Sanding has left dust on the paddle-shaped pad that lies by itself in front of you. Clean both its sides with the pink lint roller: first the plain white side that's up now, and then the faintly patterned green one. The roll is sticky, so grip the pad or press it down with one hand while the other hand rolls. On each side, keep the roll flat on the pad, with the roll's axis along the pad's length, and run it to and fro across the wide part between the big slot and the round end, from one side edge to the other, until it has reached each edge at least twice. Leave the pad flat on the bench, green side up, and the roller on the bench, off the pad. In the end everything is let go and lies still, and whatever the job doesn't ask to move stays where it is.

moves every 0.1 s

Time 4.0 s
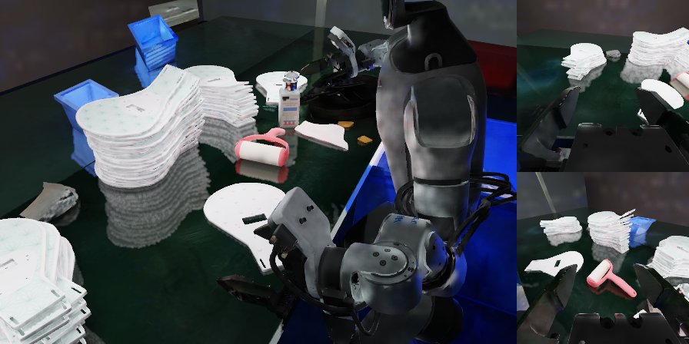C533 R528580474406525476476503597082e599581453 L493586340417528549549494587082e558595343

R497506502502496493481 L501506508498504497500
R494512503504492487481 L502512516496507495500
R492517504505491481489 L502515522493510492500
R492519504504492480500 L501514524491511491500e508491486
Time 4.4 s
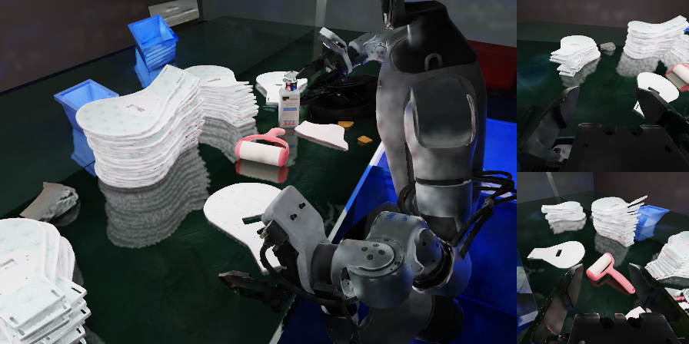C533 R525583475414541469467502594063e597577460 L493590345423536553555495583082e559594342

R492518504505493479500 L501514524490510489500e505488481
R492518504506493480500 L502514527491511489500
R492517504507494480500 L501513528492511489500
R492516505507494480500 L502514526491510489500
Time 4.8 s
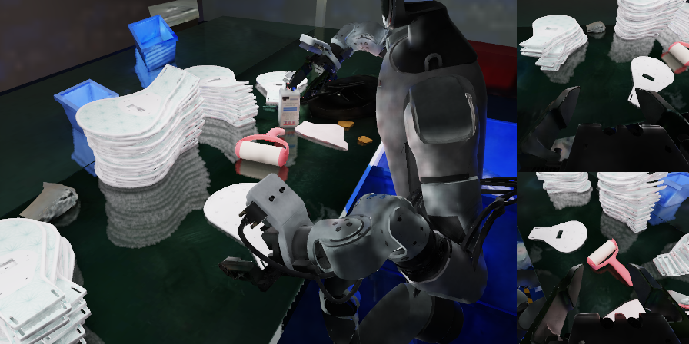C533 R522588475431563464457504590063e592569470 L494595354437553557565496576082e558590336

R492516506508493481500 L502515524490510490500
R493516507509493481500 L503515523490509491500
R493517508510493482500 L503515522491510492500
R493517509510492482500 L503515522492510493500
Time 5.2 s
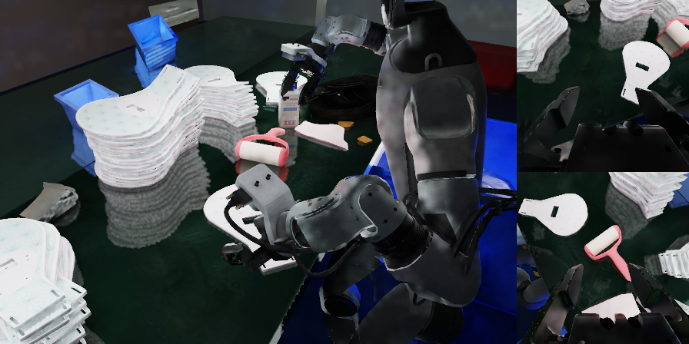C533 R519594476451580466448505585063e583561478 L494600362451565558574497567082e554588333

R494517510511491484500 L504515521493510495500
R494517510512490484500 L504515520493509496500
R495517511512489485500 L505514519495510498500
R495517513513488486500 L505514519496510499500
